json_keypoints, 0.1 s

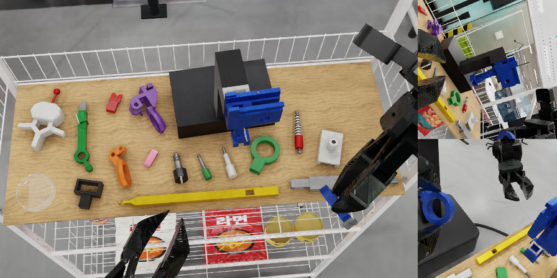R 431 -151 145, -47 62 -63, 62 -27 -73, 49. L 431 78 101, 87 -50 -5, -48 -81 -33, 20. Camera 239 38 774, 43 -3 -90, -8 -100 0
{"right": {"points": [487.8, -225.5, 220.6, 409.8, -141.8, 170.4, 453.1, -160.7, 119.6]}, "left": {"points": [326.7, 137.5, 106.3, 421.0, 61.6, 94.0, 440.3, 93.9, 107.2]}}

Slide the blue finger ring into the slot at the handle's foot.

{"right": {"points": [474.0, -210.4, 219.0, 412.4, -121.0, 166.2, 427.7, -126.5, 145.5]}, "left": {"points": [313.6, 116.1, 100.7, 414.0, 47.4, 101.5, 429.5, 81.8, 114.7]}}
